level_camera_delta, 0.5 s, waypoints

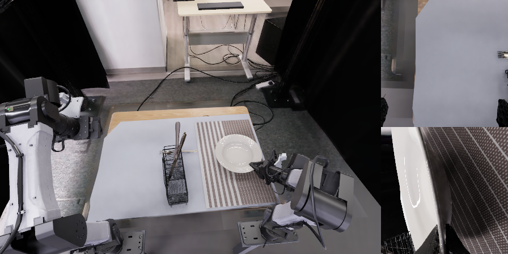R 268 767 405, -58 50 64, 33 87 -37, 7. L -345 494 380, -3 88 48, 100 -2 9, 94. Camera 815, -1 78 63, 100 1 0

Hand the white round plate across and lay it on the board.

R492416510504496505493 L518497500501497484493
